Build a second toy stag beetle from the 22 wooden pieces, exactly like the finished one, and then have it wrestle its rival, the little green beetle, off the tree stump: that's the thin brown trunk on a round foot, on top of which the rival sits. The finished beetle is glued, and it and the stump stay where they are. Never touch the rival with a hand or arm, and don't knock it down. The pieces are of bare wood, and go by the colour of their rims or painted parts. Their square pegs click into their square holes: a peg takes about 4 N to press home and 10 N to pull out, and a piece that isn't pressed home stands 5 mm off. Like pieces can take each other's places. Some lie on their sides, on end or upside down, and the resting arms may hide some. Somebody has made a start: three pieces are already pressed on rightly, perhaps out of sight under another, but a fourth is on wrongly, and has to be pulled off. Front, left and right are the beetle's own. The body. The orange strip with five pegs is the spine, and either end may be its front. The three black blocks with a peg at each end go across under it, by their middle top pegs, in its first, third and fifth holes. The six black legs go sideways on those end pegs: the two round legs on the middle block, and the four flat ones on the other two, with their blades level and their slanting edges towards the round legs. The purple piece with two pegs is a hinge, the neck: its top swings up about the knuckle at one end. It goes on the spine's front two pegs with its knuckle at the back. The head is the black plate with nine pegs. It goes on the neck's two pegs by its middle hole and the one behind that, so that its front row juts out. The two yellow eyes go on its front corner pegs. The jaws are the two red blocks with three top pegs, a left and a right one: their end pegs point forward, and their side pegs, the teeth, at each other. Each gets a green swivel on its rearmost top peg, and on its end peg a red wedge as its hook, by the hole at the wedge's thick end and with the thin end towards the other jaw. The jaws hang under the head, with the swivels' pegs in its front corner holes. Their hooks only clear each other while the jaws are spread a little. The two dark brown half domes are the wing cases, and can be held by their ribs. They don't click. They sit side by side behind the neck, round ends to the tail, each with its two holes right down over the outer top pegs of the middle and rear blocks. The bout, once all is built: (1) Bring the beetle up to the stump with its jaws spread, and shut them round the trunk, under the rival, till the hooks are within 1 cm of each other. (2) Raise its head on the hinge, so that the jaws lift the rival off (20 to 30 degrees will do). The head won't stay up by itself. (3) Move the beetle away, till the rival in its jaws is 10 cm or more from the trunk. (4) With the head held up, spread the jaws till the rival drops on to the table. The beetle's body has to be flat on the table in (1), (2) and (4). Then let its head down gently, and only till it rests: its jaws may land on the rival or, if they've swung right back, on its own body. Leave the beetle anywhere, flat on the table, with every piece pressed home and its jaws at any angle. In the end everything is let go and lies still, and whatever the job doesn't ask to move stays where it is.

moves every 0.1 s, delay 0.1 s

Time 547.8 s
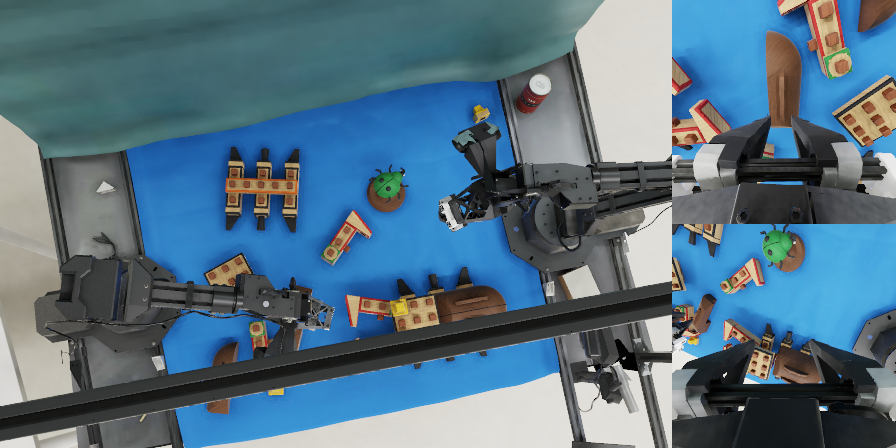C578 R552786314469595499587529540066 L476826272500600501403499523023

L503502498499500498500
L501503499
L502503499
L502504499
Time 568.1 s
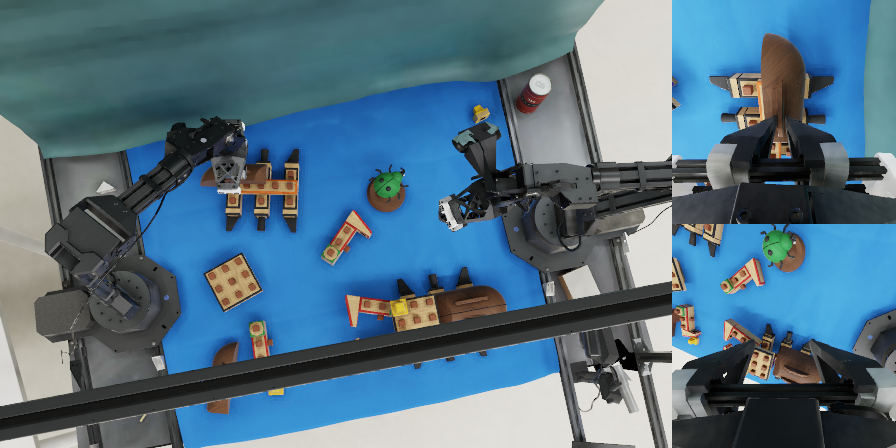C578 R552786314468595499587529540066 L443827346499600494502506600013

hold
hold
hold
hold
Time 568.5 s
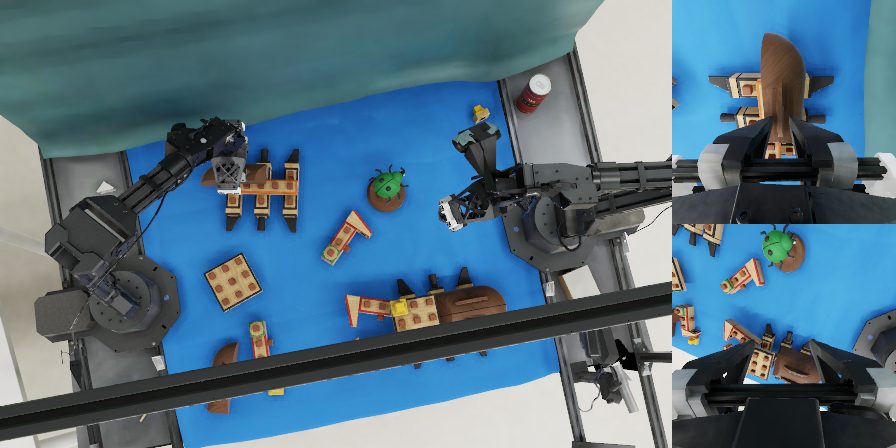C578 R552786314468595499587529540066 L443827346499600495502505600018

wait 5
L500487500
L501476501
L506464498501503500500
L511458494502504499500
L525467474503512498500
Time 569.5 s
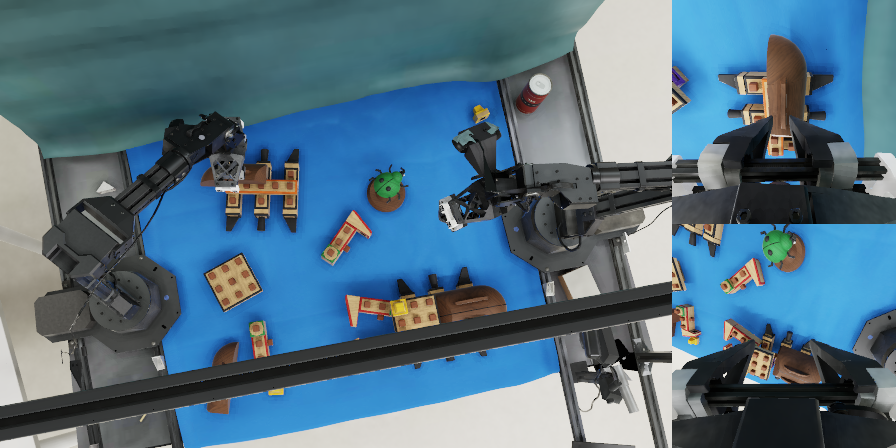C578 R552786314469595499587529540066 L443821346498600493503507600018

L538478454503520498500
L543487439502525498500
L539494430501527499500
L531495427501527499500
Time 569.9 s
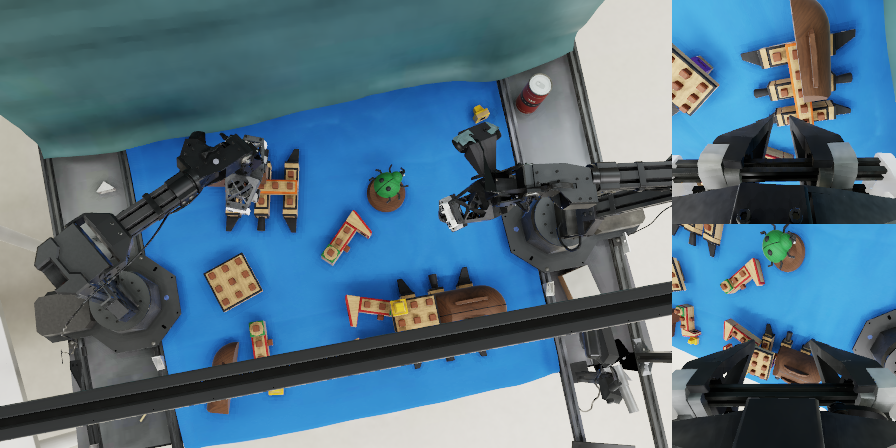C578 R552786314469595499587529540066 L454815330498600495524505597018

L527496425502527498500
L520497424502528498500
L514498422501528498500
L506500422501529498500
